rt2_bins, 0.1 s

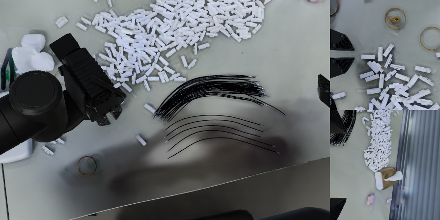R 375 -338 213, 79 19 -58, 25 -97 2, 108. L 391 121 35, 0 0 -100, 46 -89 0, 14. Camera 151 29 842, 28 -4 -96, -15 -99 0

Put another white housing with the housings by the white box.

0 128 128 128 128 128 128 0 128 129 128 128 128 129 221
